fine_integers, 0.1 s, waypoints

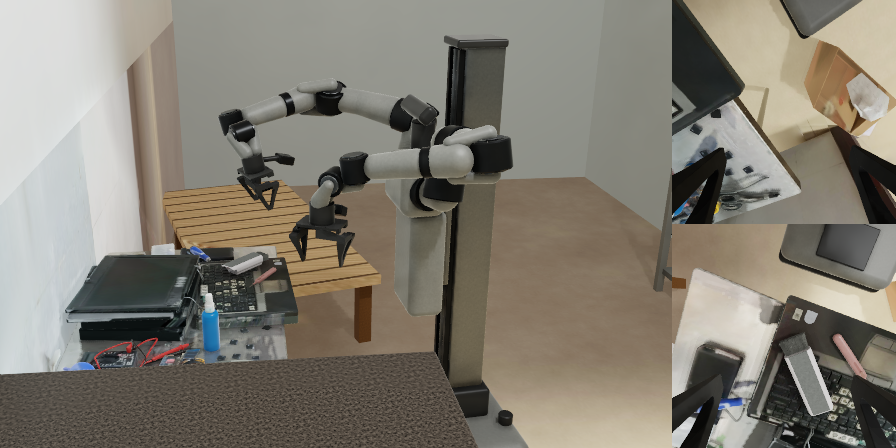R 422 -143 202, -20 -7 -98, -30 95 0, 89. L 326 215 173, 0 -1 -100, -84 54 0, 89. Base. Camera 611 1825 855, -18 -92 -34, -98 19 0
42208,-14319,20184,4403,-29006,515,8937,32564,21526,17350,15056,-27529,80,8922,0,0,0

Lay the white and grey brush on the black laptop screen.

42157,-14292,20236,4369,-29160,483,8937,32509,21530,17405,15045,-27632,198,8907,1838,501,-99
